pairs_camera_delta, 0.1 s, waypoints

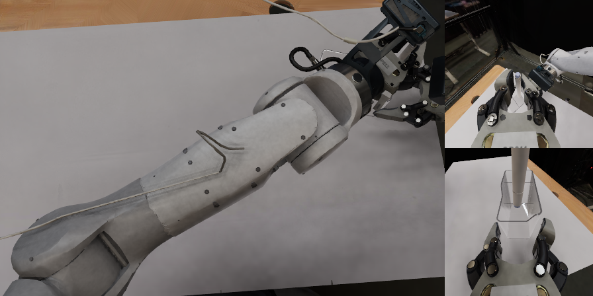R 273 -97 923, -94 -15 29, 23 -94 24, 66. L 273 -150 756, 75 -50 44, 62 76 -19, 12. Camera 921, 0 -25 -97

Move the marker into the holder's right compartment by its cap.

R: position x=+1 y=+0 z=+0 rotation rx=+0.1 ry=+0.1 rz=+0.1 grip=-20 | L: position x=-2 y=+20 z=+70 rotation rx=+0.0 ry=-0.6 rz=+0.1 grip=-12
